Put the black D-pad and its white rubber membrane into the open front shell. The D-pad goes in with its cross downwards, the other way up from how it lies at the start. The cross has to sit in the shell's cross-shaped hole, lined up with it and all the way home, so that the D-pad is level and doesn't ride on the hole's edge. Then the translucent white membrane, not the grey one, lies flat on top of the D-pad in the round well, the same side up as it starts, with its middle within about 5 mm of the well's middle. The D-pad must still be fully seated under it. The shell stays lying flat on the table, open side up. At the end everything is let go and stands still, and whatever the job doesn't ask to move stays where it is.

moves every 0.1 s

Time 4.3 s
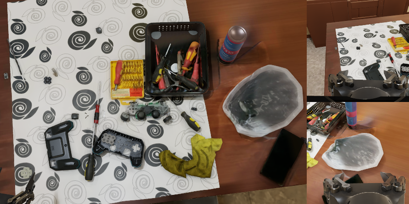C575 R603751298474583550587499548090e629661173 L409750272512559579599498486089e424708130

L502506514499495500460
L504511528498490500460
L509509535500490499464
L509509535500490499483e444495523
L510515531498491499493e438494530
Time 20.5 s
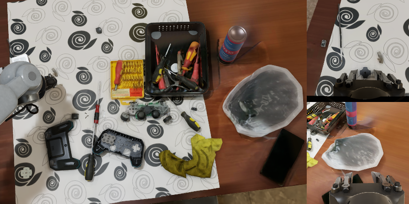C575 R603751298474583550587498549048e630658173 L410793342491595529595500532042e380673256

L499503496
L499503497
L499503497
L499503497
L499503497
L499503497
L499503497
L499503497
L499503497
L499503497
L499500496
L499498496499499500500
L499498497
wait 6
L501499501500500500494
L501500501500500500494
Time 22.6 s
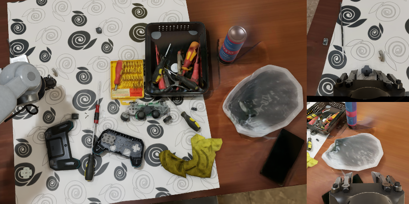C575 R603751298474583550587498549048e630658173 L410793341490596527594500533039e380673255

L501500501500500500488
L500500500500500500488
L500500500500500500488
L500500500500500500488
L500500500500500500488
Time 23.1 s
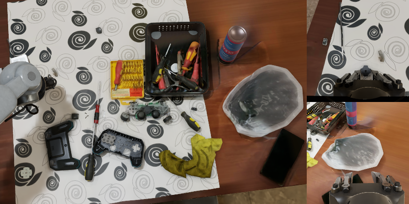C575 R603751298474583550587498549048e630658173 L410793341490596527594500533026e380673255

L500500500500500500494
L500500500500500500494
L500500500500500500494
L500500500500500500504
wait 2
L500493500
L500485500
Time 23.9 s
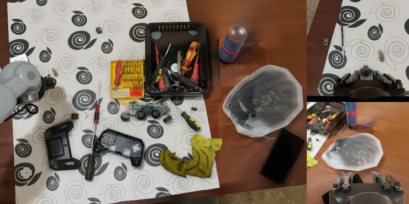C575 R603751298474583550587498549048e630658173 L410791341490596527594500533026e379671255

L500471501
L501461500
L502453502
L503452501
L502471501
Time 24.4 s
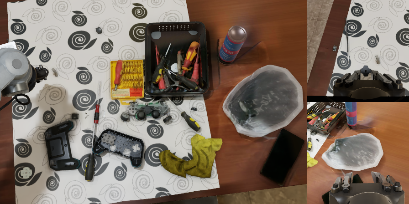C575 R603751298474583550587498549048e630658173 L409771342490596527594500534026e376663251

L502491501
L501502498
L500502498
L500501498
L500501498
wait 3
L511503497500502501500e503500504
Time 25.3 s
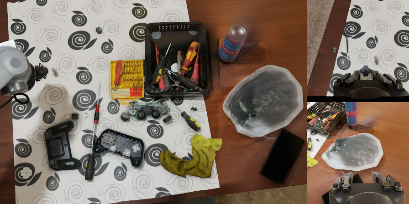C575 R603751298474583550587498549048e630658173 L410770341490596528594500533026e376662251

L540510490500508502500e510498513
L578517477501517502500e520496525
L604521457501524502500e528493532
L613523434500527501500e535492536
L606522414499528500500e539491535
